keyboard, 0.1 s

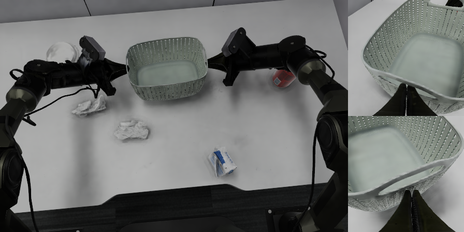R 100 749 355, -79 59 17, 31 14 94, 0. L -133 732 328, 75 56 33, 51 -18 -84, 0. Camera 859, 0 96 26, 100 0 0

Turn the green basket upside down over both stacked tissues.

R> a4 r9 s5 k2 e1 j1 L> a4 r9 s6 k3 q1 l2
